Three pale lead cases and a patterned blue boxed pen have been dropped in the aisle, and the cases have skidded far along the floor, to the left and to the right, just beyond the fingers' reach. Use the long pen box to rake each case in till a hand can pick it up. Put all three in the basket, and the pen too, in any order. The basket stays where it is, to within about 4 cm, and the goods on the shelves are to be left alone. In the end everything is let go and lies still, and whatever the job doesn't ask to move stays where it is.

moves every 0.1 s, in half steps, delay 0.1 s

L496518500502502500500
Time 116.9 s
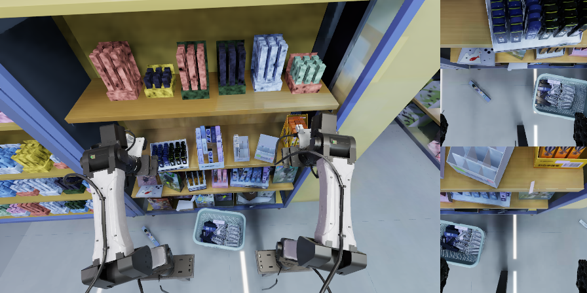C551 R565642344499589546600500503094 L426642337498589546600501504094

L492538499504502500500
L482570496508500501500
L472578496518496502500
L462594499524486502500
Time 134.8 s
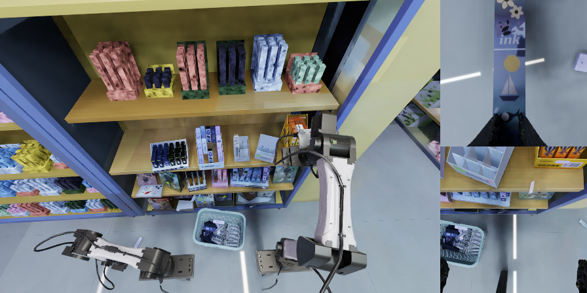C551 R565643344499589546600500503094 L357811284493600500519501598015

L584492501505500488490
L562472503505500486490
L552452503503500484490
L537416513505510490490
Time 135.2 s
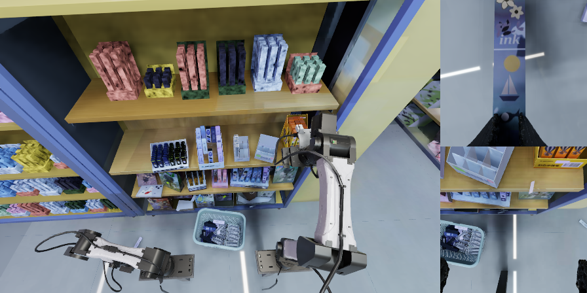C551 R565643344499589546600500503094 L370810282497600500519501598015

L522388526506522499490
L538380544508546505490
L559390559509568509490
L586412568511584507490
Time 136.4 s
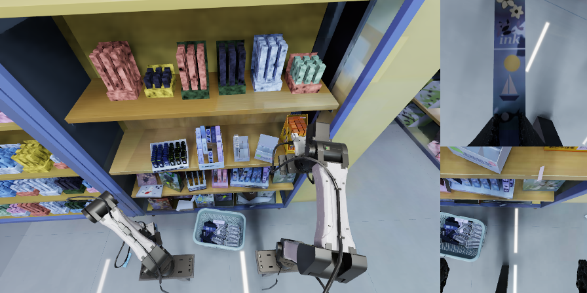C551 R563654341496591542600501507094 L407775301497599512594499534015

R432616494524418504500 L615458558524588498490
R426626495526406506500 L618458555525588494490
R422626497529400509500 L622458549525588492490
R416628495529396513494 L627458541525586488490
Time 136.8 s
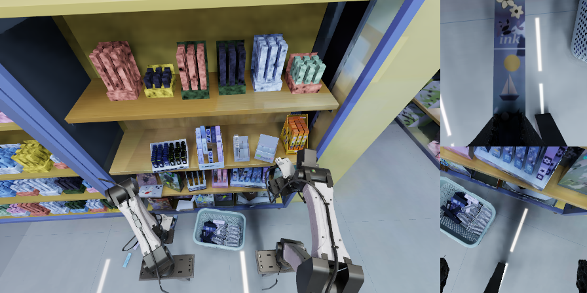C551 R554678334478590536591505542094 L424769309504598519599499487015

R412630492527394514494 L632460534525586486490
R413632488525396516490 L637462522526584480490
R413636484524396518493 L637462516524584478490
R415634480524398522490 L639464516526584474490
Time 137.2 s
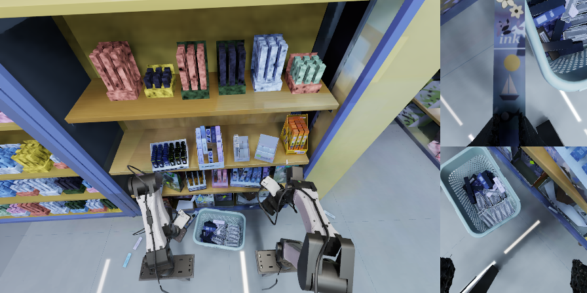C551 R543704328457588521561511579084 L442765315517595525583499445015

R417634481524400524494 L641464520527586470490
R417628491526402524491 L641470500519586466490
R416626497528402525493 L640472484511584463490
R418612497526416524490 L637474470503572464490
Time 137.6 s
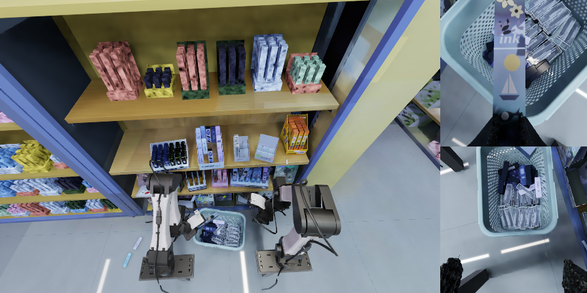C551 R532729322445583496516515598072 L462762318537590524553501415015

R424600499522430524494 L632474457495560467490
R435568510518458520500 L607476469496540476490
R445548507511478517500 L581478487501522484490
R465518513511490513500 L544486484497508490490
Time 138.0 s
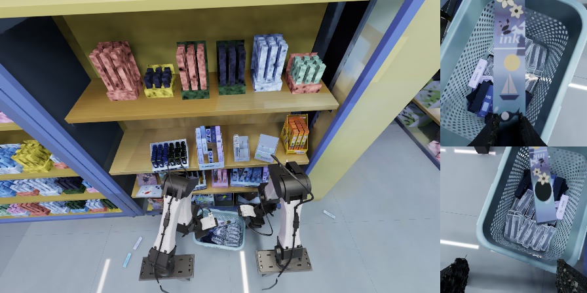C551 R523747319444581481481510598065 L480760317552584514524502403015

R480504518511496509500 L520492480493502493490
R489494515507498507500 L509492487495500493490
R490492505501500506500 L507492487495500493490
R492492497497498506500 L507492489495500493490
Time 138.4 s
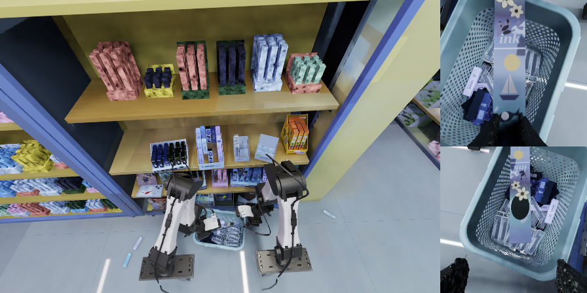C551 R521749322443581485478502598065 L482760316553584513522501402015

R492492495497498506500 L507492487495500493490
R493492493495500506500 L507492487494502495490
R493492493495500506500 L507492487494502495490
R493492491495498506500 L507492487495502493490
R493492491495498506500 L507492487495500493490
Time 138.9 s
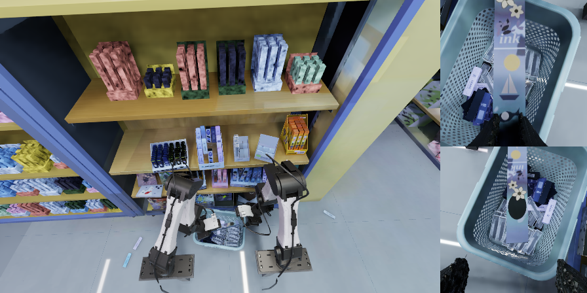C551 R521749323443581486478501598065 L482760316553584513522501402015

R493492491495500506500 L507492487494502495490
R493492491495498506500 L507492487494502495490
R493492491495498506500 L507492487495502493490
R493492489493500505500 L507492487494502495490
R493492489493500505500 L507492487495502493490
R487512489496500502495 L505496494498500498490
R479532488496500500495 L500500500500500500490
R467546485494500499494
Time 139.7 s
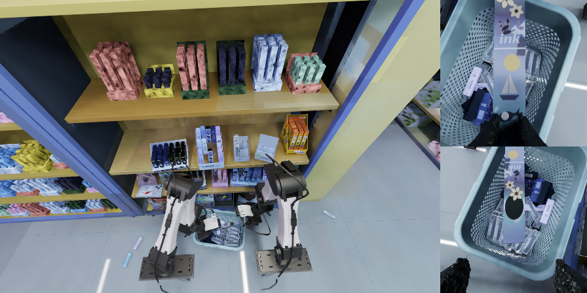C551 R520750324443581487478500598062 L482760316552584513522501402015

R462554481492502499500
R459552488494504499494 L503498494
R456550496498504500495 L503498494
R462542501498504502493 L503498494
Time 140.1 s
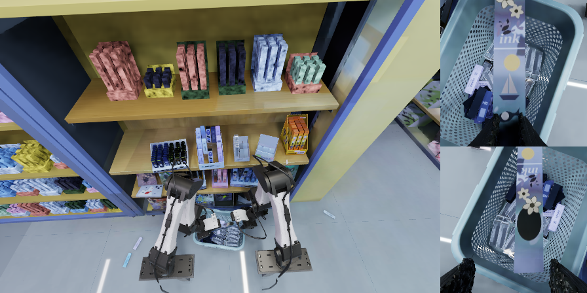C551 R515758320444581484475502597055 L482760316552585513523502403015

R468536501 L503498494
R479518506500506502483 L503498494
R487504507500504502485 L503498494
R494498503498502502460 L503498494
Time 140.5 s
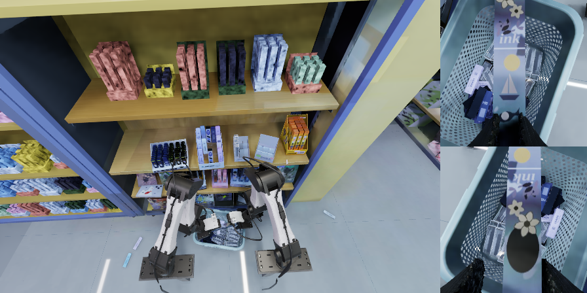C551 R511763321443581486476500597039 L482760316552585513523502403015

R498498498496502500464 L503498494
R499498494494502499483 L504498496
R499498494494500499485 L504498496
R499498494496500500485 L504498498
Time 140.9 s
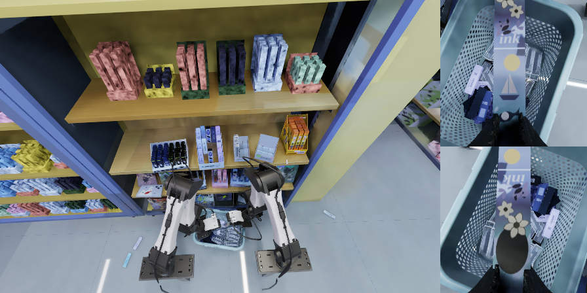C551 R510763322443581487477499597015 L482760316552585513522502402015

R499498494496500500485 L504498496
R499498492 L504498496498500498530
R499498492 L504498496498500498530
R499498492 L504498498498500498523
R499498492 L504498498
R499498492 L504498498
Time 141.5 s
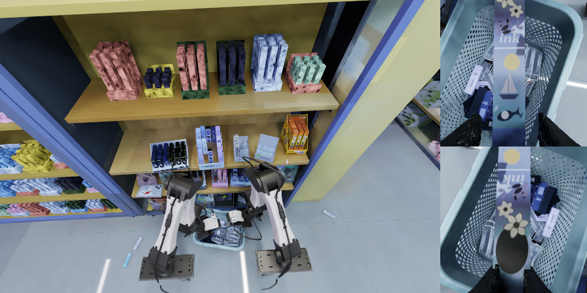C551 R511763322443581487477499597015 L482760316552585513522502403043

R499498492 L504498496
R523502486490500499490 L504498496498500498521
R548506480486498499490 L504498496498500498521
R586508483484504499490 L504498498498500498511
R610508488486508501490 L504498498
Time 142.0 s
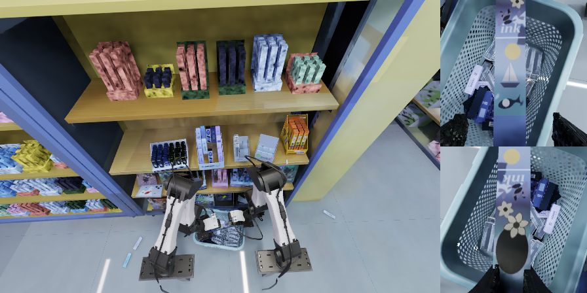C551 R514764323444582488478500598015 L482760316552585513522502403064

R634516480488528501490 L504498498
R645522469490544501490 L504498496
R648530457490558501490 L504498496
R643532450492564501490 L504498496
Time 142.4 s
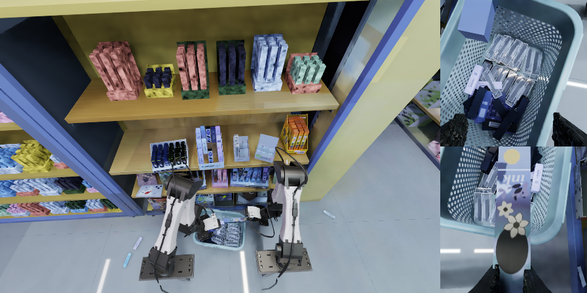C551 R534765328443582499497499600015 L482760316552585513522502403064

R642538460496568502490 L504498498
R645540477500568500490 L504498498
R646540479498572500490 L504498496
R644540481496576500490 L504498496
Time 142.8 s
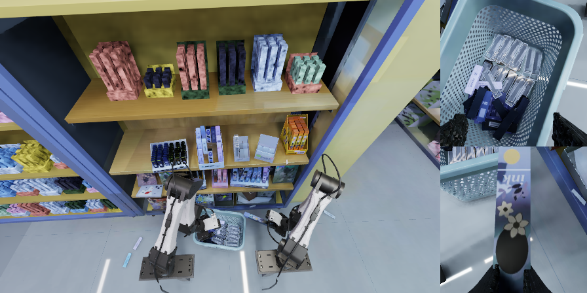C551 R563771323448582524546503589015 L482760316552585513522502403064

R644540481494576501490 L504498496
R640542478494578503490 L504498498
R636544478493580507490 L504498496
R636544480493584509490 L504498496
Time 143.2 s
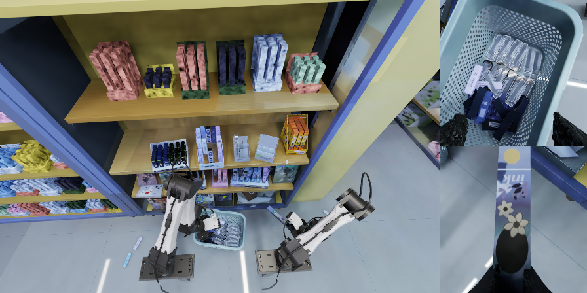C551 R591778322467583544579498562015 L482760316552585513522502403064

R643546493495586508490 L504498496
R648546501495590508490 L504498498
R651548513497592508490 L504498498
R657550522499596508490 L504498498
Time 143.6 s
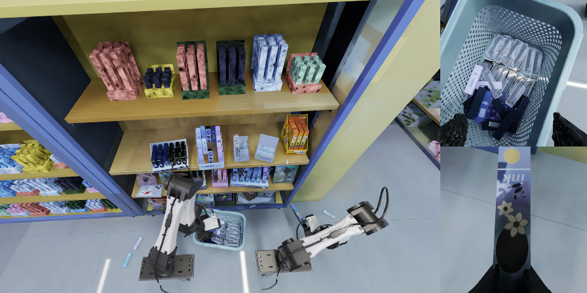C551 R616784322489584553597497524015 L482760316552585513522502403064

R657552536501598506490 L502498496
R657552546504598504490 L502498496
R642564549501600508490 L502498496
R628576551499600512490
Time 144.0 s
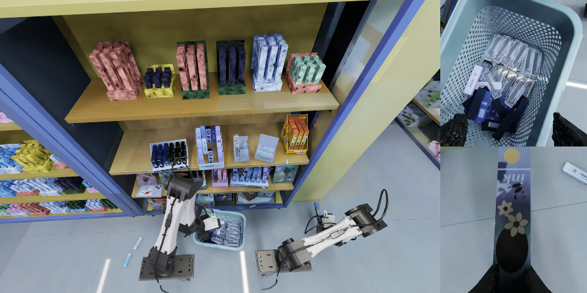C551 R642792328514584553598497479015 L482760316552584513522501403064

R604582545499586512490
R587586536499572510490
R553578517497550512490
R526572504495534512490
